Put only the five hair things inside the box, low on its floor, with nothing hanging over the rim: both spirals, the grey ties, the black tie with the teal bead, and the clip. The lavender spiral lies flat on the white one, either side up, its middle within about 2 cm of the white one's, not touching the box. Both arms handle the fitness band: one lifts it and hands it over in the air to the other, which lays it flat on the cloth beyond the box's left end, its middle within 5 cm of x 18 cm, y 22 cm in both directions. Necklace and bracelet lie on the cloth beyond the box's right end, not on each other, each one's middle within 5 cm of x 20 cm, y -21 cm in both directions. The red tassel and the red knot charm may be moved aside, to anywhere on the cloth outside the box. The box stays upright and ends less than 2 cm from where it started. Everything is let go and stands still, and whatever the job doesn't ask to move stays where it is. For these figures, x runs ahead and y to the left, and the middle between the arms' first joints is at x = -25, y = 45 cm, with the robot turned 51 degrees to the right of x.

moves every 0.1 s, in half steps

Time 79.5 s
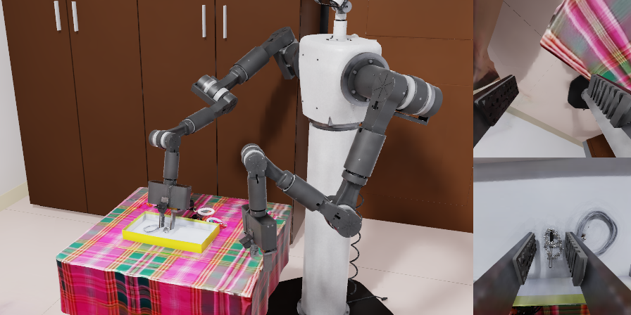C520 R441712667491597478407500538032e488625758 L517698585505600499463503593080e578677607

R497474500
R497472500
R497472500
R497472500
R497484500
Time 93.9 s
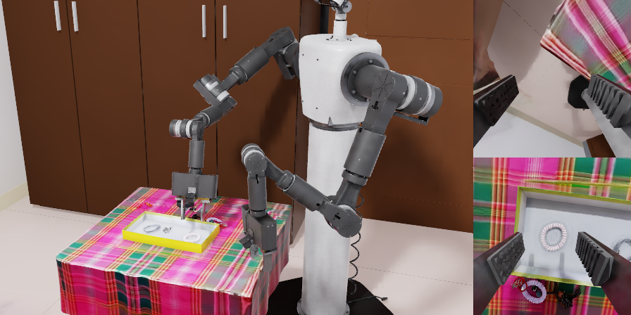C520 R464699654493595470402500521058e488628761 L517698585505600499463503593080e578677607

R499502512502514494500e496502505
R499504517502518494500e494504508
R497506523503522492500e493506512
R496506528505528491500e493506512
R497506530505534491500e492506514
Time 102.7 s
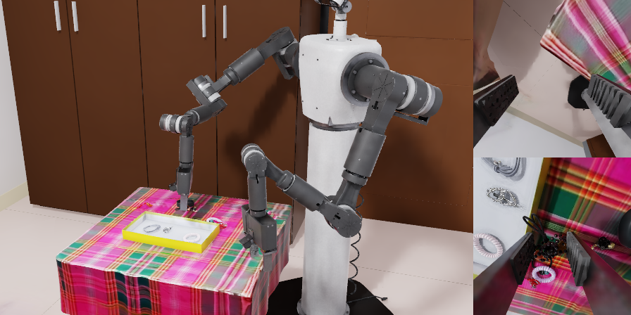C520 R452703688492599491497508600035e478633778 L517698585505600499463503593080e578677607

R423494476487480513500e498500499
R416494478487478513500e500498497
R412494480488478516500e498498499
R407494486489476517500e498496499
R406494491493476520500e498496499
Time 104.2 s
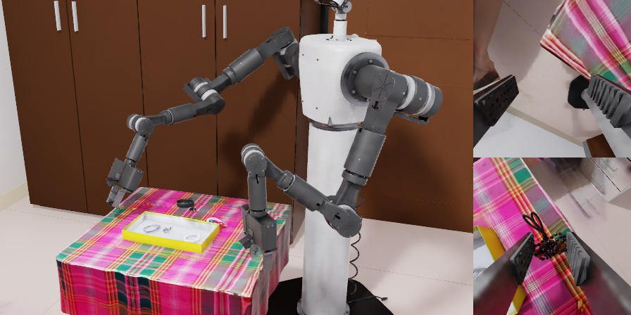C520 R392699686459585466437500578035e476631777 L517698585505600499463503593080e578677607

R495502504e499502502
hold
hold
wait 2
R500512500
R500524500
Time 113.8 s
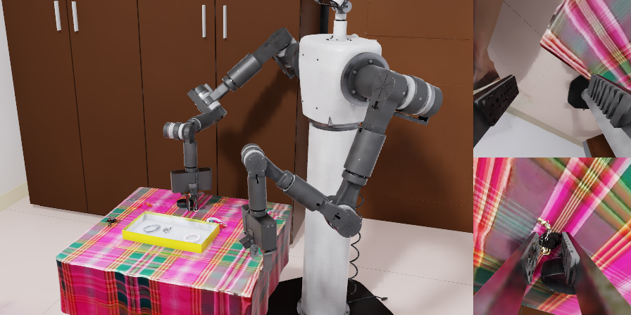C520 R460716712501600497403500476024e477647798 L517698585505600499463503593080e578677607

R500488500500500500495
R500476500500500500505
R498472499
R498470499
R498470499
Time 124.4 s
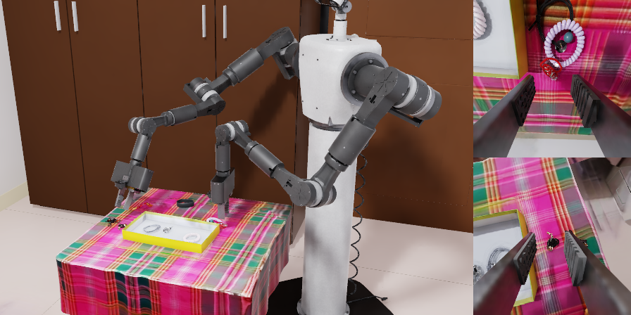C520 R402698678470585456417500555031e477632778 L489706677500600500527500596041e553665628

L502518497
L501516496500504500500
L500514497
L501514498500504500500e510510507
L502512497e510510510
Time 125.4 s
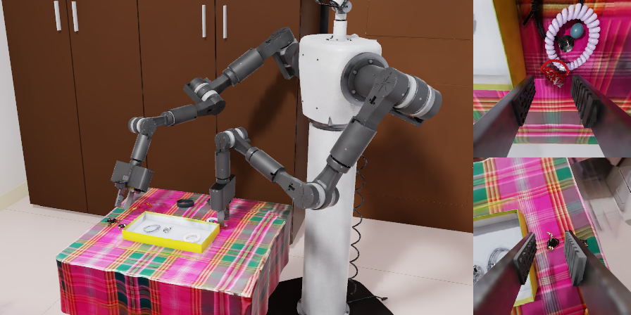C520 R402698678470585456417500555031e477632778 L489712676500600500532500595041e555667628

L501508498
L500506500e507508510
L502506501e507508510
L502506504
L502506501
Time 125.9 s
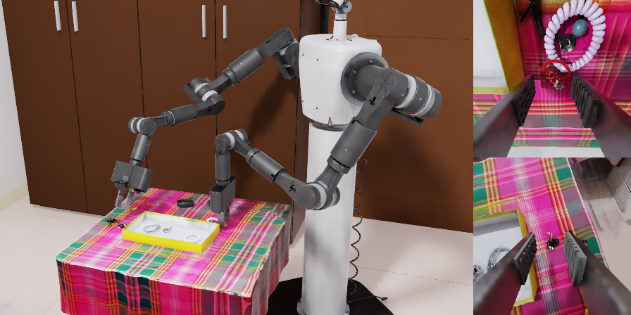C520 R402698678470585456417500555031e477632778 L489714676500600500532500595041e556668629

L501506498
L500506500
L500504500
L503504500
L501506498
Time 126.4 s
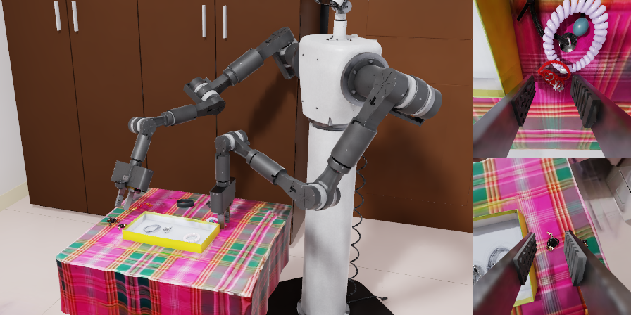C520 R402698678470585456417500555031e477632778 L489715676500600500532500595041e556668629

L500506500
L500506500
hold
hold
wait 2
L502504501
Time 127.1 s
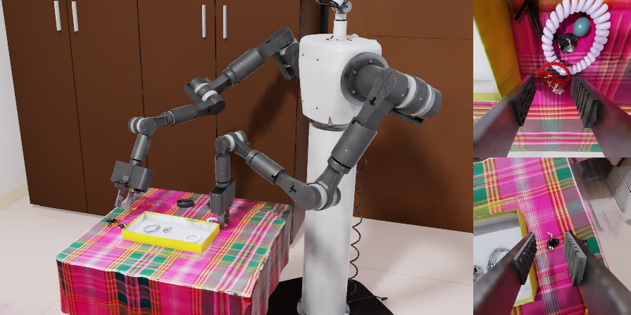C520 R402698678470585456417500555031e477632778 L489715676500600501532499595041e556668629

L502508501
L500506500500500500495
L500502500500500500495
L500500500500500500490
L500500500500500500490
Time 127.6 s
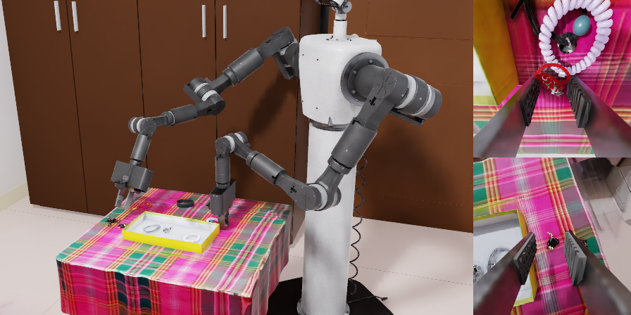C520 R402698678470585456417500555031e477632778 L489716676500600501532499595032e557668629

L500500500500500500490
L500500500500500500490
L500500500500500500490
L500500500500500500490
L500500500500500500495
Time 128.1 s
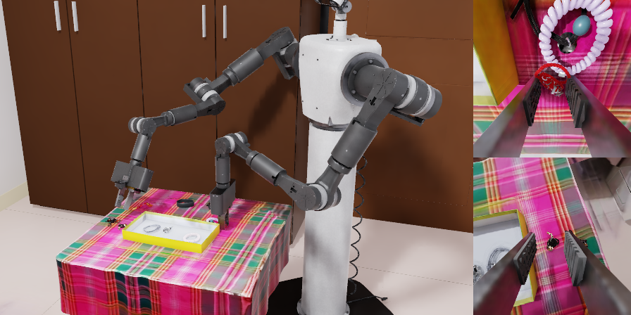C520 R402698678470585456417500555031e477632778 L489716676500600501532499595029e557668629

L501500498500500500495
L500488500500500500495
L500476500500500500505
L497470500
L497470500
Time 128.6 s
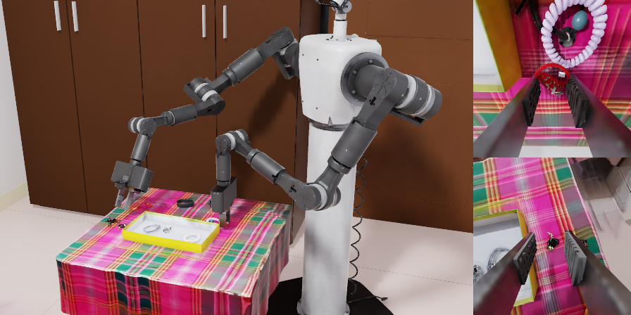C520 R402698678470585456417500555031e477632778 L490713676501600500532500595030e556668629

L500474500
L499474502
L497472500
L497470500
L499470502
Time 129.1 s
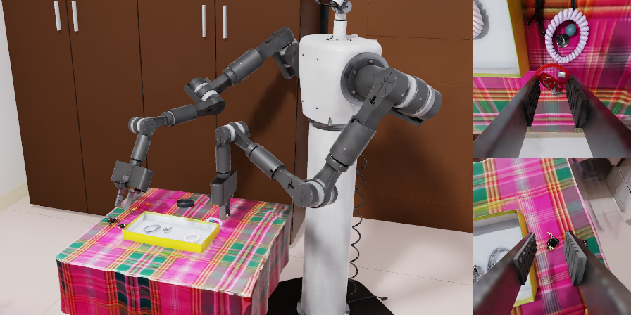C520 R402698678470585456417500555031e477632778 L490706676501600500532500595030e554666630

L499472502
L497484500
L498496499
hold
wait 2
L509502505500506500500e506506505
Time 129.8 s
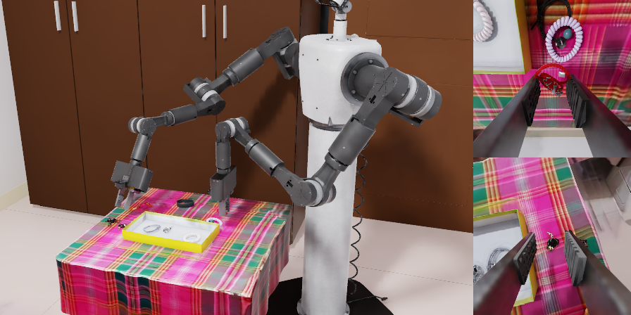C520 R402698678470585456417500555031e477632778 L490703676501600500533500594030e554666631

L533514513500524500500e526524512
L560524524500540500500e547542521
L578528530500546500500e558548527
L574524529501542498500e556544525
L550516521501526498500e538528519
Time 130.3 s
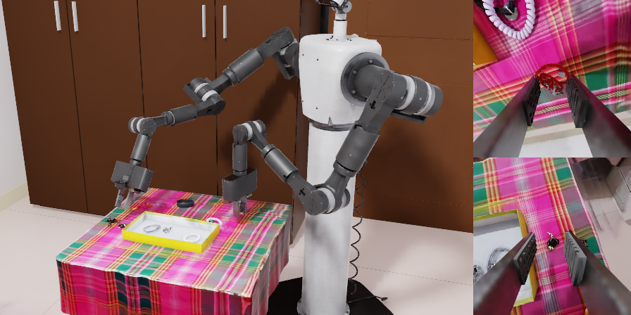C520 R402698678470585456417500555031e477632778 L504707681500600499564500577029e564674635

L521508509501508498500e517512508
L506502502
hold
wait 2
L502512501
L501524498
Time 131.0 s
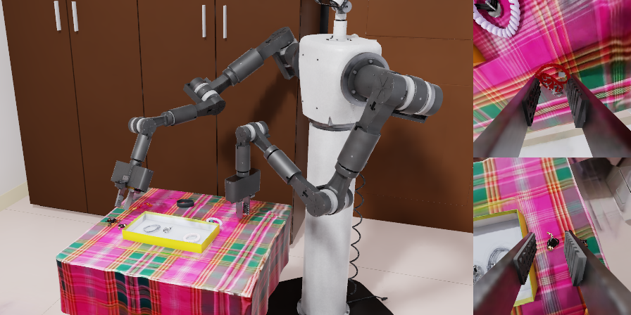C520 R402698678470585456417500555031e477632778 L506709682500600501565500576029e566676636

L502528497
L502526497
L502518497
L502516497
L501516498
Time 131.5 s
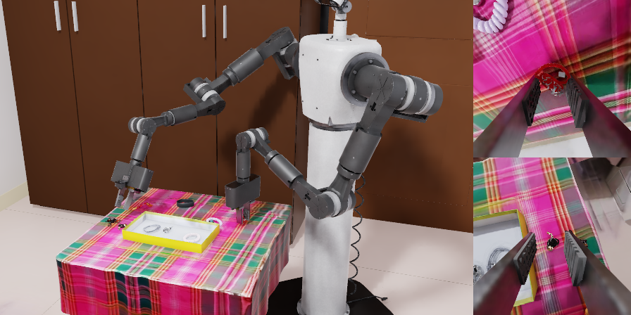C520 R402698678470585456417500555031e477632778 L506714682500600501565499576029e568677635

L501514498
L501510498e511506509
L501504498500500500514e510506510
L504502501500500500514
L502500501500500500505
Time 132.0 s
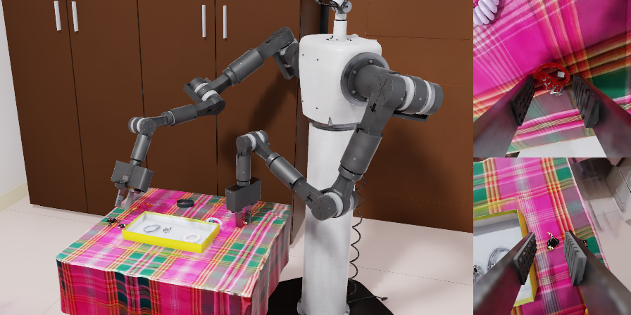C520 R402698678470585456417500555031e477632778 L506717681500600500565500576043e570678635

hold
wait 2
L500488500
L500476500
L497472500
L497476500
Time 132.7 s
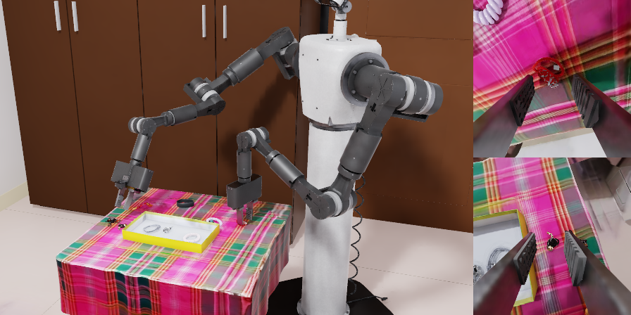C520 R402698678470585456417500555031e477632778 L507713681501600500565499576043e569678636

L499474502500500500531
L499472502500500500531
L497484500502500501515
L497496500
hold
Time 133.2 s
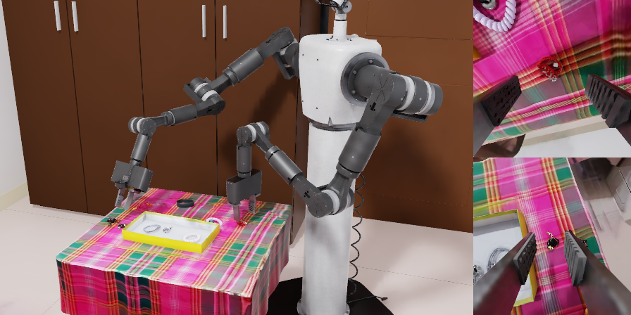C520 R402698678470585456417500555031e477632778 L507709681501600500565499576074e568677637

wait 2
L498500499500502500500e497498500
L490500503500510500500e491494498
L482500504500520500500e483488499
L472500504497530500500e475484496
L464500505497536500500e468478496
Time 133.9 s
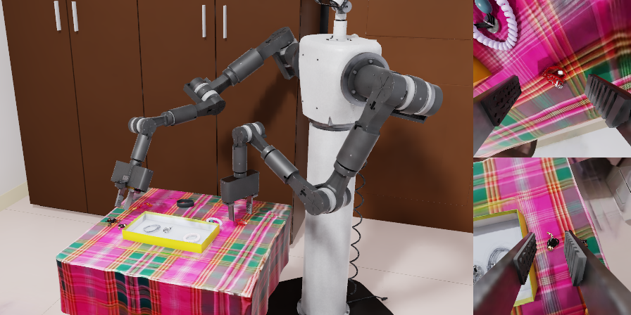C520 R402698678470585456417500555031e477632778 L503709682501600500578499562074e564674636

L458498505500542500500e466474494
L454496505500546500500e464472495
L453496502499546502500e462468494
L453496502499546502500e460466492
L452494501500546500500e461464495
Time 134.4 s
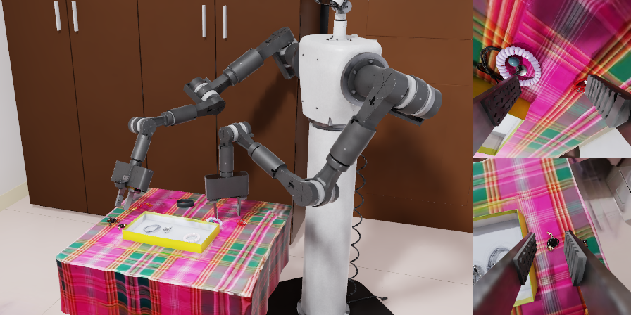C520 R402698678470585456417500555031e477632778 L491709684501600500598499521074e555667635

L453492499500544500500e462464496
L458492498499538502500e468468496
L464492498499534502500e472470496
L470494497500528500500e477474497
L477494497500520500500e483480499
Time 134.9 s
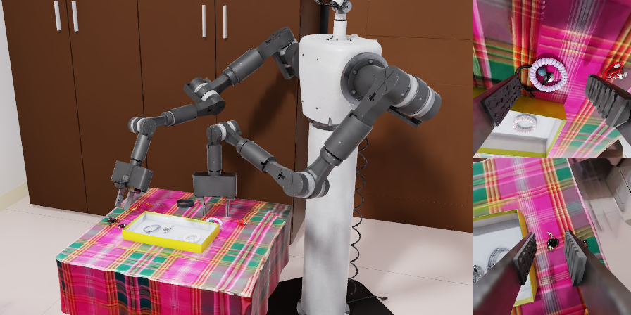C520 R402698678470585456417500555031e477632778 L482708683501600500599499488074e547660634

L486496499500512500500e490488500
L493498500e494494501
hold
hold
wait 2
L501508498500490500495
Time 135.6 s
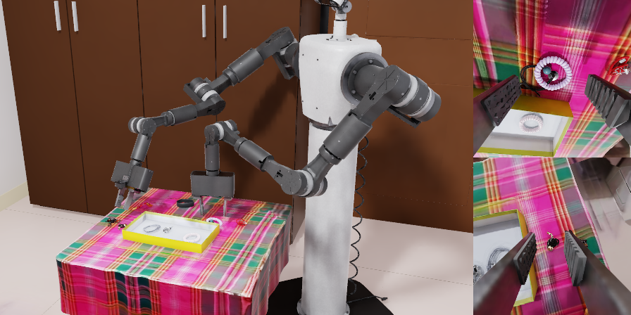C520 R402698678470585456417500555031e477632778 L481708683501600500599499486073e546658634

L501514498500482500495
L503514500500486500500
L503512500500488500500
L504512498500486500500
L503512500500486500500
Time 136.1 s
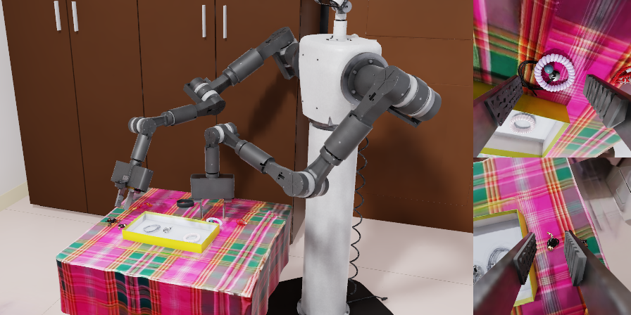C520 R402698678470585456417500555031e477632778 L480710682500600500600500500070e548660635

L503510500501490498500
L503508500
L500508500
L500508500
L501508498
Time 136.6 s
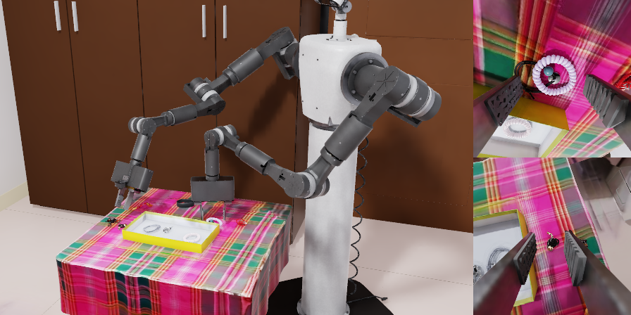C520 R402698678470585456417500555031e477632778 L480712683501600500600499504070e549661635

L500508500
L500506500
L501506498
L500506500
L502506501
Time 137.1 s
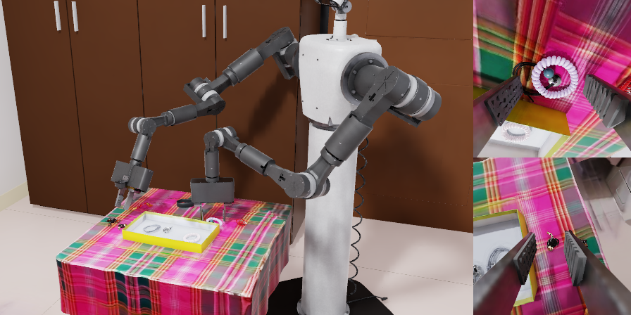C520 R402698678470585456417500555031e477632778 L480713683501600501600499504070e549661635

L502506501
L501506498
L501504498
L500506500
L500506500
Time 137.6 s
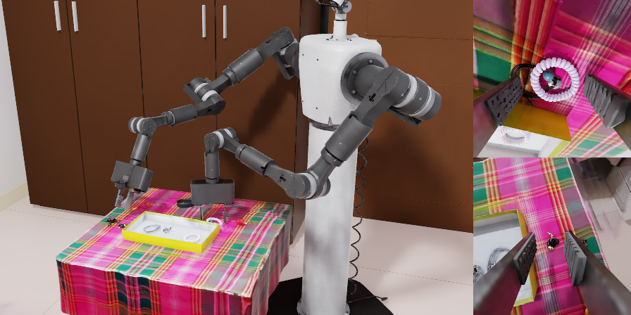C520 R402698678470585456417500555031e477632778 L480715683501600501600499504070e549661635

L500504500
L500506500
hold
hold
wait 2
L501502498500500500495
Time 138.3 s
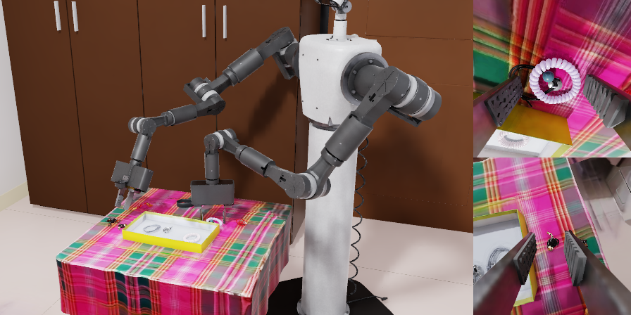C520 R402698678470585456417500555031e477632778 L480716683501600501600499504069e549661635

L502506501500500500495
L500504500500500500490
L500502500500500500490
L500502500500500500490
L500500500500500500490
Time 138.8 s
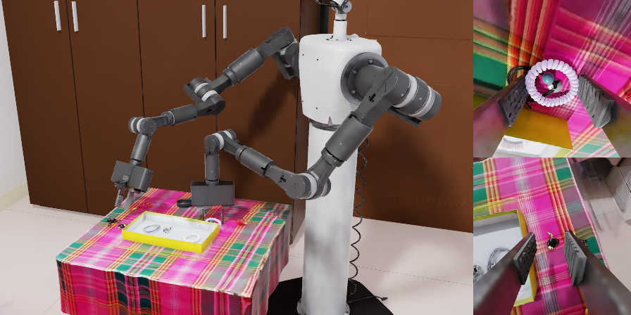C520 R402698678470585456417500555031e477632778 L480716683501600501600499504055e550662635

L500500500500500500490
L501500498500500500495
L501500498500500500495
L500488500500500500495
L500476500500500500505
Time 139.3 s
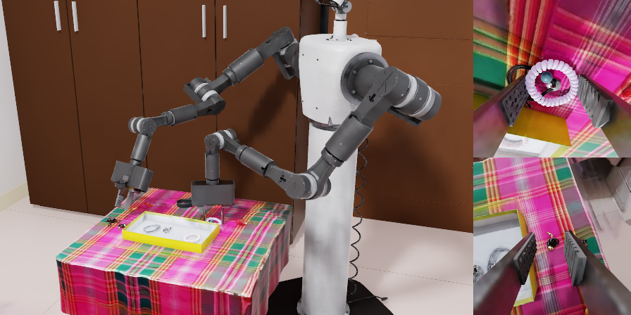C520 R402698678470585456417500555031e477632778 L481715683501600500600499503054e549662635

L499472502
L499472502
L497470500
L498476499
L497476500
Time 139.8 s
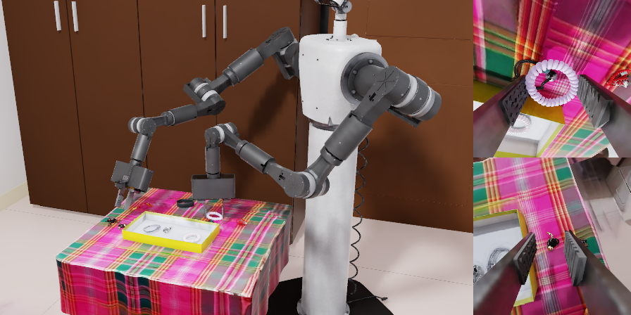C520 R402698678470585456417500555031e477632778 L481709682501600500600499503054e548660635

L499472502
L499470502
L499470502e486484489
L497470500e486482489
L497476498
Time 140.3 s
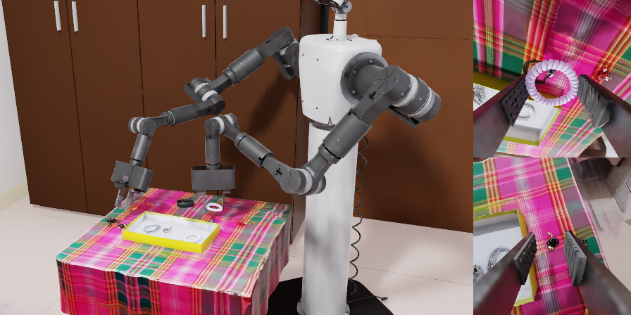C520 R402698678470585456417500555031e477632778 L481702684501600501600499503054e546657635

L498490499
hold
hold
hold
L496500492500494500500e498496496
L482506474498478499500e491490483
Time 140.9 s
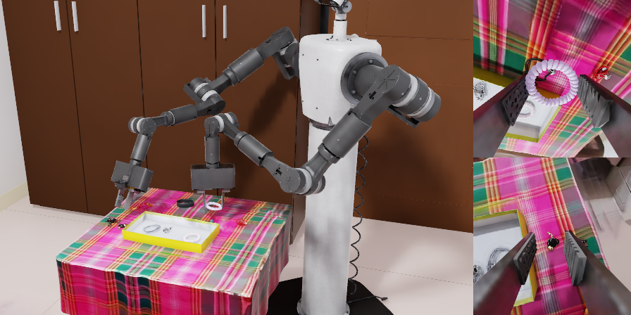C520 R402698678470585456417500555031e477632778 L480701682501600501600499508054e545656633

L466510449497460500500e486478466
L453510426497446500500e481472453
L447506411498440499500e479464446
L445500407497438500500e479462446
L450498411499440502500e483464449
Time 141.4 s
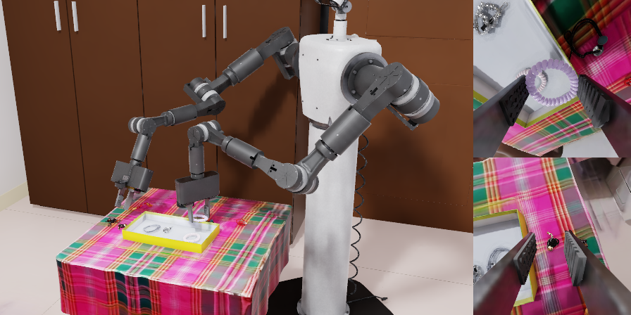C520 R402698678470585456417500555031e477632778 L468703663501600501581499558054e540649622

L459496426499452502500e487470457
L475494450499472502500e492480474
L490496480500490500500e497492488
L498498496
hold
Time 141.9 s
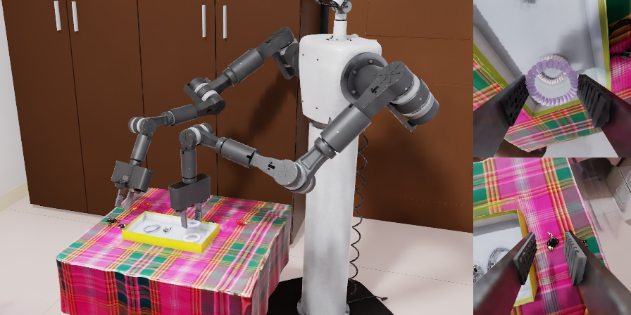C520 R402698678470585456417500555031e477632778 L464703655501600500569499572054e539645617

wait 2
L500512500
L502524501
L502528501
L500528503
L503530502
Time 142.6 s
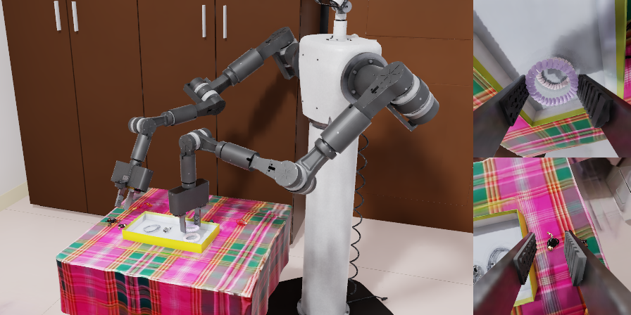C520 R402698678470585456417500555031e477632778 L463708655500600501569499573054e539646617

L503526502
L503522502
L503518502
L502512501
L502510501
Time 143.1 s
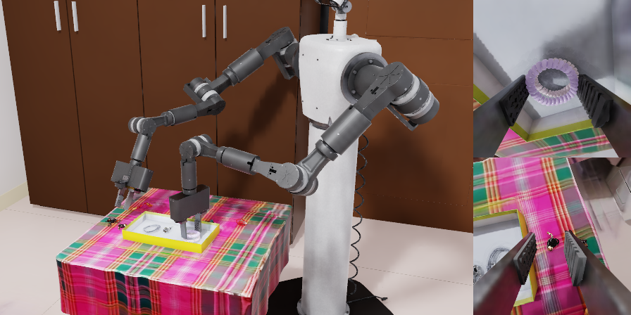C520 R402698678470585456417500555031e477632778 L463712655501600500569499573054e540648618

L502506501500502500514
L502502501500502500510
hold
hold
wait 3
L500488500
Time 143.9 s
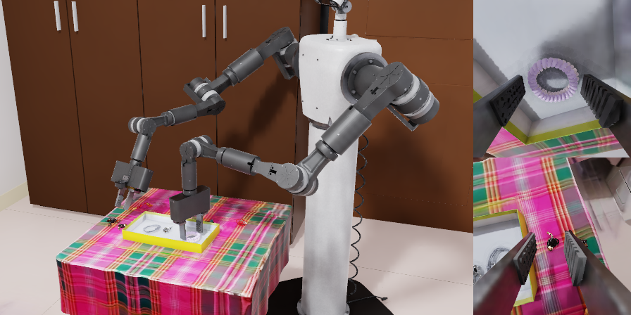C520 R402698678470585456417500555031e477632778 L463713655501600500569499572065e540648618

L500476500
L497470500e498498503
L497470500e498498503
L499472502
L498484499
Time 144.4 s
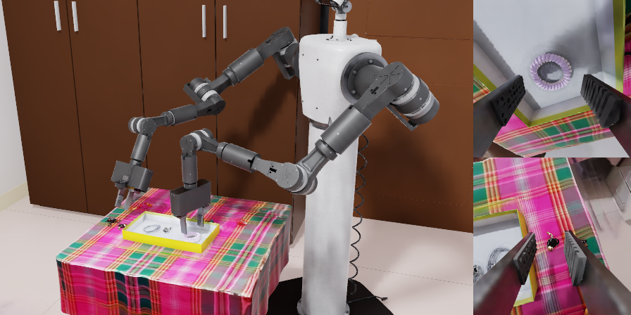C520 R402698678470585456417500555031e477632778 L464707655501600500570499572065e540647618

L498482499500498500510
L500474500500498500510
L497482500
L497496500
hold
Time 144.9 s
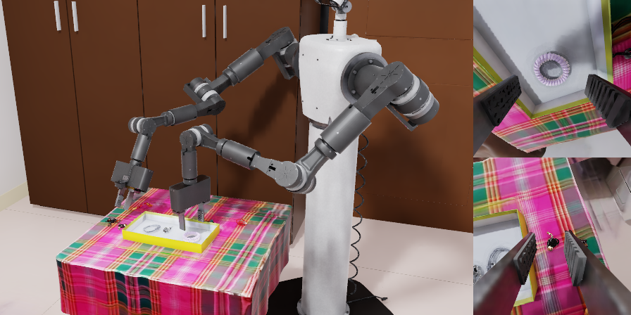C520 R402698678470585456417500555031e477632778 L464704655501600500569499572074e539646618

hold
L501498506500504500500e502502501
L507500518500516500500e501504508
L512502534500530500500e502508517
L518502549500542500500e503510525
L522502560500552500500e503512532
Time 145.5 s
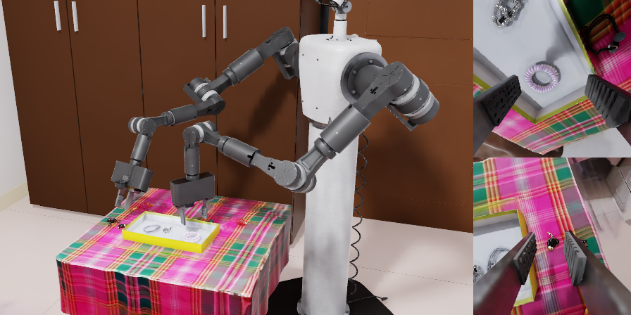C520 R402698678470585456417500555031e477632778 L466703663501600500586500551074e539647622

L523502565500556500500e503512535
L525500570501556498500e504512538
L524498567501556498500e504512538
L524496561502552501500e504510534
L521496554502544501500e505510529
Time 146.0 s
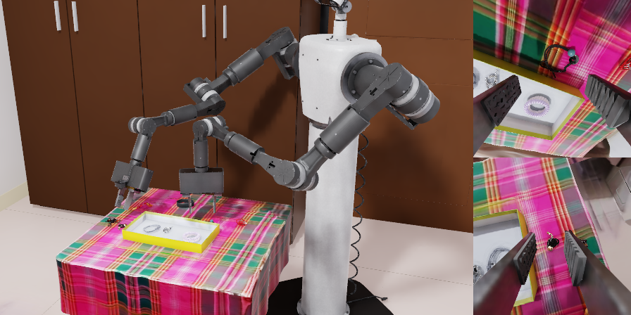C520 R402698678470585456417500555031e477632778 L472702679501600500600499501074e540650630

L517496541500534500500e503506522
L510496526500518500500e502502514
L504500511e501502506
hold
hold
